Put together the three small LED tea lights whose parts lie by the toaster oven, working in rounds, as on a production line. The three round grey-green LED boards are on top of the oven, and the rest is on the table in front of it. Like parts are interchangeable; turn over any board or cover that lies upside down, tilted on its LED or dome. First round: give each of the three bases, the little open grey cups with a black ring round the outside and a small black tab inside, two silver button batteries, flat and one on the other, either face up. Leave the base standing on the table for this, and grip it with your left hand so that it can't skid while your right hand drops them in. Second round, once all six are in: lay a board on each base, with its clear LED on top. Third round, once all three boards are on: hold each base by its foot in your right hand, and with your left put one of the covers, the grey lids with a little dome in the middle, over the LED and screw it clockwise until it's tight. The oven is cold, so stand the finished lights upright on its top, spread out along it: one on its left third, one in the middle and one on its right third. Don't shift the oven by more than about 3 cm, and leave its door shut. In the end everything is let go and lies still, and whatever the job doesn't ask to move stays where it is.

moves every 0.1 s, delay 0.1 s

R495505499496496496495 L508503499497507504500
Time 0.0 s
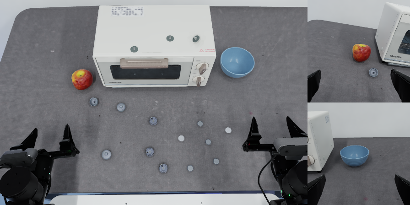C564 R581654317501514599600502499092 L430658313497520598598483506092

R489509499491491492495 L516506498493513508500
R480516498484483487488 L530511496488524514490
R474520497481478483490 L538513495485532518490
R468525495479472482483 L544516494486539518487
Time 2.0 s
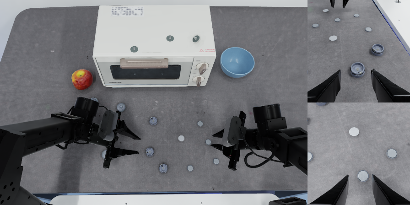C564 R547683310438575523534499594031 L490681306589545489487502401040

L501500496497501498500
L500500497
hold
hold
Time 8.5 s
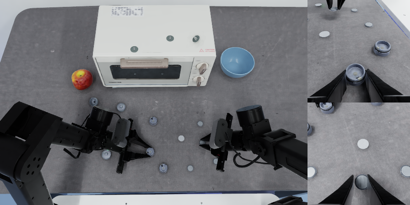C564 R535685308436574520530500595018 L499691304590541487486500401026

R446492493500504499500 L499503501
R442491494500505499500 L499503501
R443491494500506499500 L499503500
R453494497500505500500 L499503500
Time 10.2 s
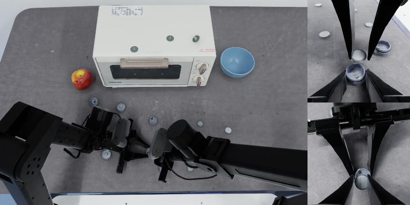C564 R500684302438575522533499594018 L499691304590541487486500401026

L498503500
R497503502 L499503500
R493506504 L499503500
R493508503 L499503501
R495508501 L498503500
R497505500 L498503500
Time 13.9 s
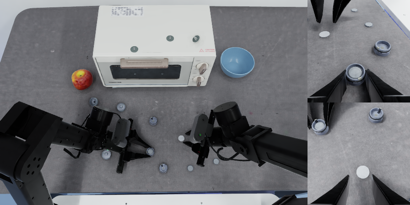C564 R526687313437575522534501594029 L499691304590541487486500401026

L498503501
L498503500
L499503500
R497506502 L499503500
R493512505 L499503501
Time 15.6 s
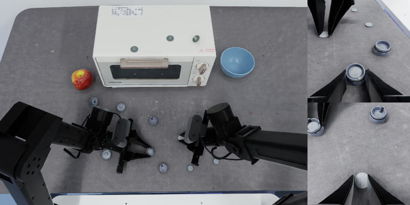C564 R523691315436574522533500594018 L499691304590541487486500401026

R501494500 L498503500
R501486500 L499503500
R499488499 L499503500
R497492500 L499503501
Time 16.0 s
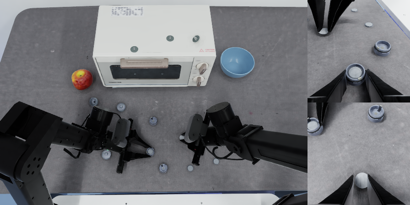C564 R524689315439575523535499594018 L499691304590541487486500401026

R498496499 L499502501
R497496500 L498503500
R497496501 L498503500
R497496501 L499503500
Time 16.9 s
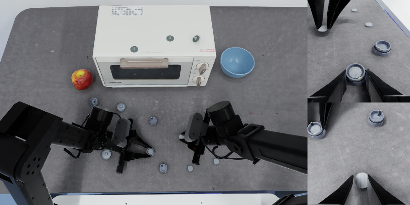C564 R523688315438575523534500594018 L499691304590541487486500401026

L499503500
L498503500
L499503501
R494495496 L499503500
R487490493 L498503500
R480490489 L499503501
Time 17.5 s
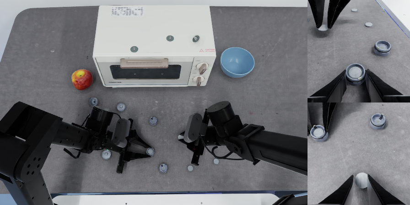C564 R522687314437574522533500594018 L499691304590541487486500401026

R477493486 L499503501
R471493482 L499503500
R467491481 L499502500
R470493485 L498503501
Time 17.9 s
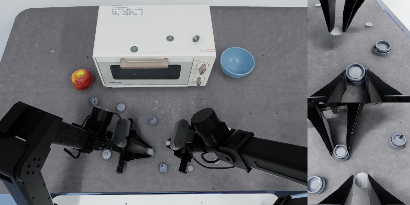C564 R511683307436574521532500595018 L499691304590541487486500401026

R474498488 L498503500
R481506495 L499502500
R485510500 L499503500
R493507503 L499503501
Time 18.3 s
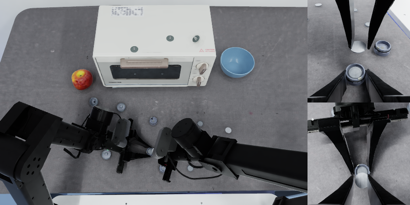C564 R501684302437575521533501595018 L499691304590541487486500401026

R497501503 L499502500
R499499503 L498502500
R500500502 L498503500
R500500502 L499503500
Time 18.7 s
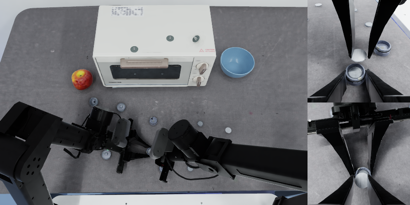C564 R500684302437575522533501594018 L499691304590541487486500401026

R500500502 L499502500
L498503500
L498503500
L499503500
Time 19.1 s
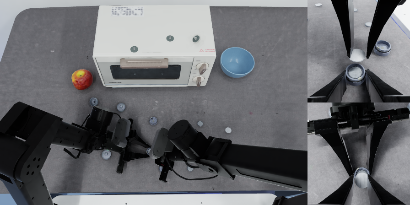C564 R500684303438575523534500594018 L499691304590541487486500401026

L499503500
R496503502 L499502500
R493506503 L498502500
R494508502 L498503500
R496508502 L499503500
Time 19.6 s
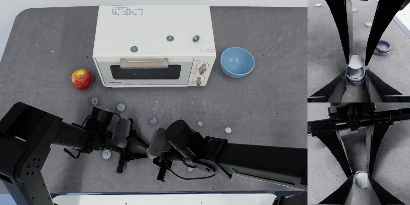C564 R498686303438575523534500594018 L499691304590541487486500401026

R498505501 L499503500
L499502500
L499502500
L498503500
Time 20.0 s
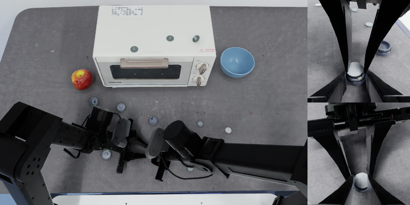C564 R497687304437575523534499594018 L499691304590541487486500401026

L498503500
L499503500
L499502500
L498502500
L498503500
L499503500
R500500500500500500514 L499502500
R500500500500499500507 L498502501
L498503500
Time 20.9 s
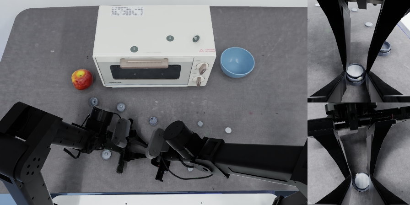C564 R498687304438575523534499594027 L499691304590541487486500401026

L499503500
L499502500
L499502500
L499503500
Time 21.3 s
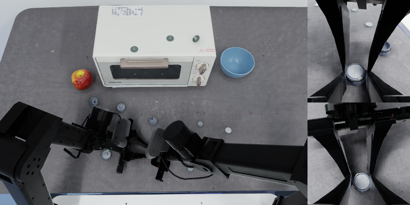C564 R498687303437575523534500594025 L499691304590541487486500401026

R508494497 L498503500
R516488494 L499502501
R526491489500495500500 L499502500
R533499486499492499500 L498503500
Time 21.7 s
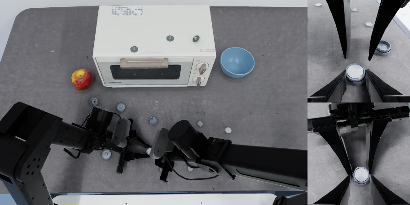C564 R503684302436574522532500595025 L499691304590541487486500401026

R544505481499489499500 L498503500
R551506478500488499500 L499502500
R551506476500486500504 L499502500
R548505476500485500500 L498503500
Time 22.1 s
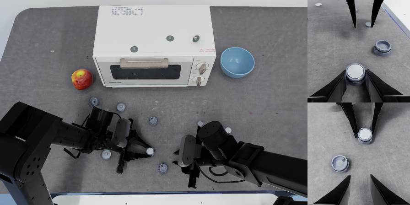C564 R522686296435575513520500598026 L499691304590541487486500401026

R536504481500488500500 L498503500
R524503484500491500500 L499502500
R511501490500494500500 L499502500
R503500494500496500500 L499503500
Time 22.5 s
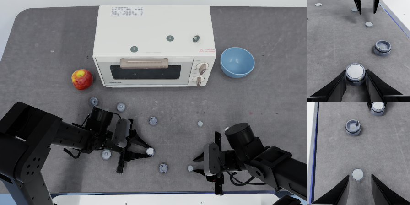C564 R533687291434575507510500600029 L499691304590541487486500401026

R500500497 L498503500
L499502501
R500499498 L499502500
R500499498 L498503500
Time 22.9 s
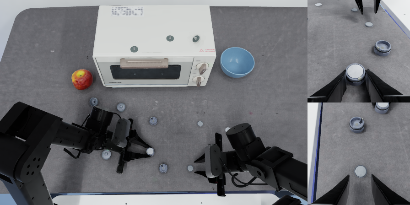C564 R533687291434575506508499600029 L499691304590541487486500401026

L499503500
L499502500
L498502500
L498503500
R496506500 L499503500500500502515
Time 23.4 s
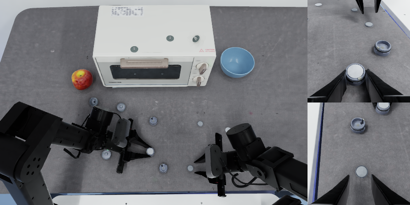C564 R533687290434575505508500600029 L499691304590541487486500401026

R491513501 L499502500500500502515
R490513503 L495494500500500501510
R491510505 L492488500
R495506505 L487481500499500498500
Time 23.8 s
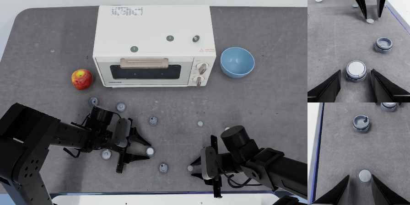C564 R530691290433575503506501600029 L497692305588545489487500401040

R498502504 L484474500499500495500
R500501502501502499485 L484478506500494493500
R500501502500502499485 L486485511500489492500
R501502501500501499491 L496488518500487492500
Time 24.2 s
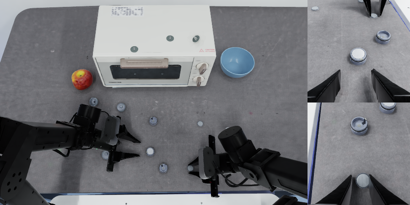C564 R529691290433574504507500600018 L488690307587549498499499400041

R501502501 L507486523502487492500
R501494502 L513484525502485492500
R501486501 L515484525502483492500
R501489500500500499506 L518484530502481493500
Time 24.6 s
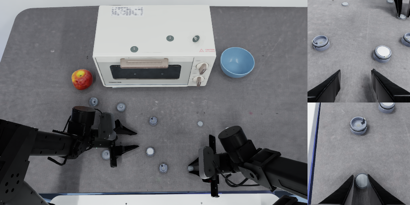C564 R529690291433574505508500600018 L488690315586549517519500402041

R500496499 L521484535502480493500
L519484529502485493500
L516484521502490493500
L512486509501497494500
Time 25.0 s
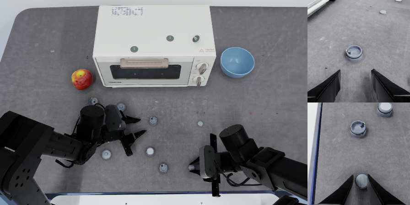C564 R529688291434575505508500600018 L492689328577548542547501412041

L509487501501502494500
L508488497502505494500
L509488496502506494500
L509488496502506495500
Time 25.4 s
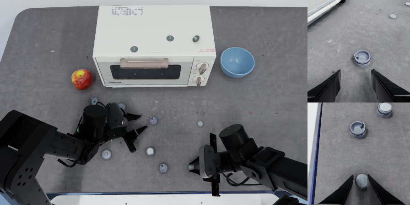C564 R529688291434575505508500600018 L492689329576547544550501413041

L509488496502506495500
L507490496501505495500
L505494496500504497500
L503497498
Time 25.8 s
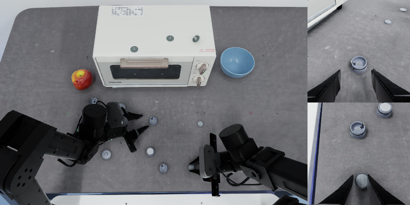C564 R529688291434575505508500600018 L494686329579544542547500412041

L501499499
hold
hold
hold
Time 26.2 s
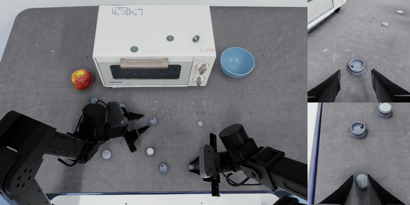C564 R529688291434575505508500600018 L495686329580543541546500411041

hold
hold
R495495507500502500500 L506505502
R491491515500504500500 L511510503
R486491525500507500500 L512511504
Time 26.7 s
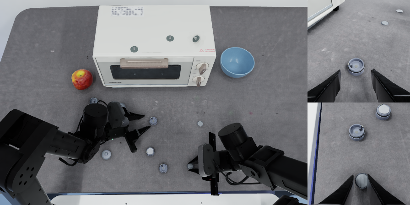C564 R527686293433574506509500600018 L497688328581544540544499410041

R484494529500509499500 L511509506
R476493542501512500500 L509507507
R469491552501515500500 L508507506
R467491556501516500500 L504504504
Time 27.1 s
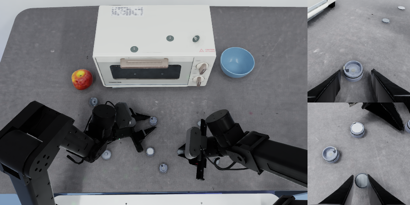C564 R517684307435575514522501598018 L500691330581544540544499410041

R469491555501516500500 L501501503
R474495545501514499500 L500499503501499500480
R479498537501513499500 L500500502501499500480
R485506525500508499500 L499500502501499500489
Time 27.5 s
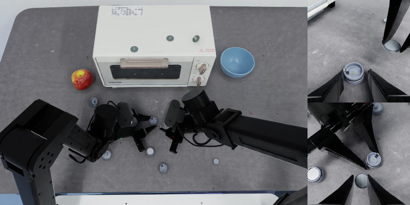C564 R505681324439575525538500593018 L501692330581543540544500410026

R488511518500504500500 L499500502501499500495
R493509509 L499502501500499500495
R497503505 L500503501500499500495
R499500504 L500503500500499500505
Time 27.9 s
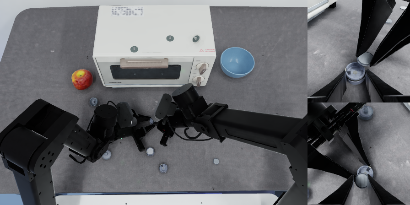C564 R502684327440576525541502591018 L501692331581543541545500411026

R500500504 L499503500
R501501503 L499502499
R501501503 L499503499
R501501502 L499503499
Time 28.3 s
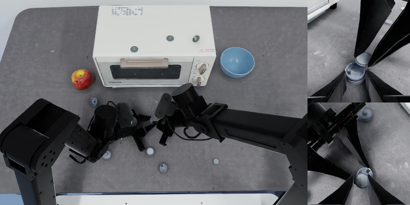C564 R502684328439575526541501591018 L501692331581542541545500411026

L499502499
L499502499
L499503499
L499502499
L499502499
L499502499
L499502499
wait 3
R496502502
R493505505
R493506505
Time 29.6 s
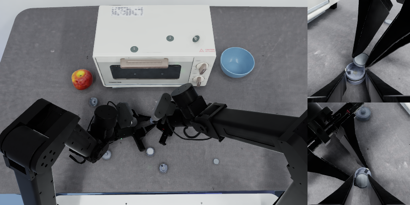C564 R502685329440576527541501591018 L501692331581542541546500411026

R494506503
R496503501
R497500500
R498498500
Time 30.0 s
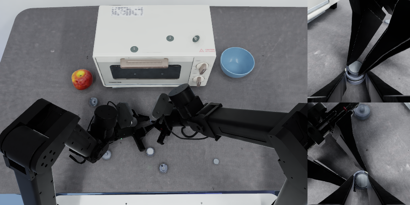C564 R501688330440576527541500591018 L501692331581542541546500411026

R498498500
R498499499
R498499499
R498499500
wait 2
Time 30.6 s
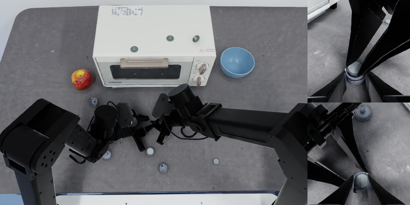C564 R500687330440575527541500591018 L501692331581542541546500411026

hold
hold
R500500500500500500514
R500500500500500500507
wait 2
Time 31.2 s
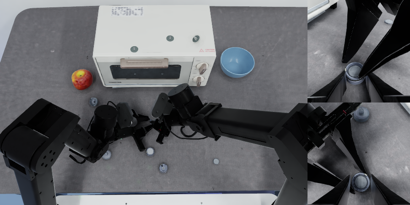C564 R500687330440575528542500591025 L501692331581542541546500411026

hold
hold
hold
R510494497
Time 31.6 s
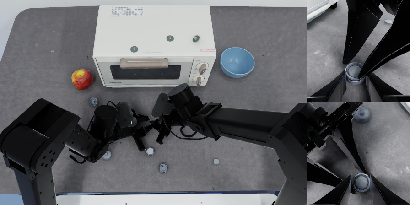C564 R500687330440575527541500591025 L501692331581542541546500411026

R520488495
R533491495
R540498495
R554504493
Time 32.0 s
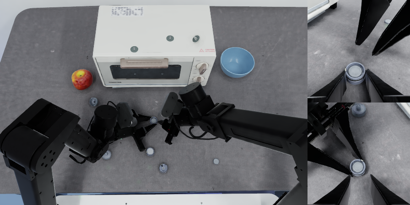C564 R509684329440575527542501591025 L501692331581542541546500411026

R563505492
R564505493501499500505
R560505492501498500505
R544503493501497500500
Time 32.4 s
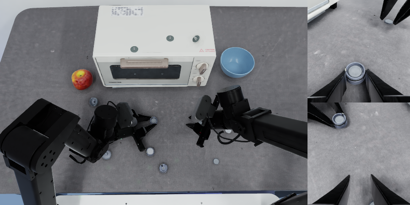C564 R536686327440575528544502590029 L501692331581542541546500411026

R529502493501497500500
R513500495501497500500
R504499497
R500499498
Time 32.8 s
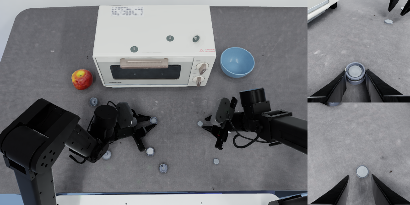C564 R543687326440575527542501591029 L501692331581542541546500411026

hold
hold
hold
hold
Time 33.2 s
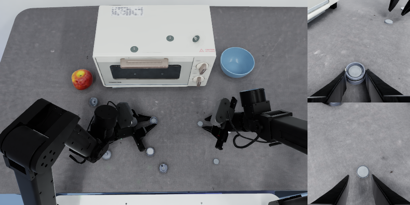C564 R543687326440575527542501591029 L501692331581542541546500411026

hold
hold
R497506502
R493512506
R492513507
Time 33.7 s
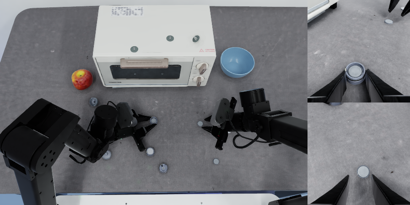C564 R542689326439575526541501591029 L501692331581542541546500411026

R493510507
R496505506
R498502504
R500501502501501499484
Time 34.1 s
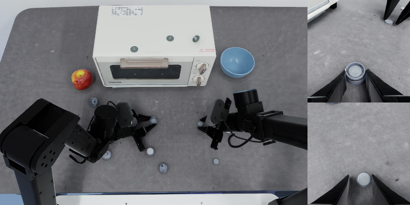C564 R540691327439575526541501591029 L501692331581542541546500411026

R500501502501501499484
R501501502501501499491
R501501502
hold
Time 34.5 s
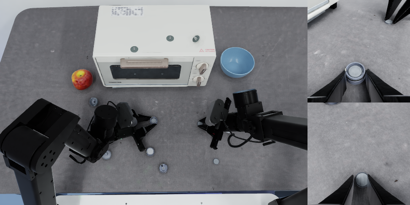C564 R540691327439574527541500591018 L501692331581542541546500411026

hold
R500501500500501500506
hold
R501494500
